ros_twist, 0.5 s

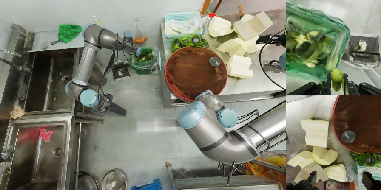R 375 -512 430, 50 -1 -87, 0 100 -1, 87. L 730 370 -246, 15 11 -98, -45 89 3, 24. Camera -118 3 980, 24 11 -96, 16 -99 -7

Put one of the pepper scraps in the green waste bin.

right_twist: {linear: {x: 0.000, y: 0.000, z: 0.000}, angular: {x: 0.00, y: 0.00, z: 0.00}}
right_gripper: {position: 0.087}
left_twist: {linear: {x: -0.017, y: -0.179, z: -0.162}, angular: {x: -0.13, y: 0.06, z: -0.32}}
left_gripper: {position: 0.000}
